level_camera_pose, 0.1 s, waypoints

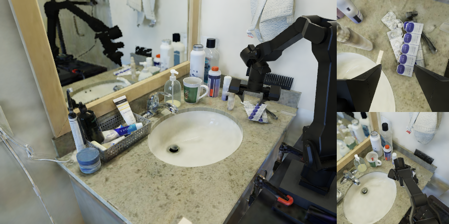R 338 439 828, 11 93 35, 92 4 -39, 59. Camera 524, -1 51 86, 100 1 0
R584610457511593535592504461059

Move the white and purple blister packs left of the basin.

R588614455518593532585502447060
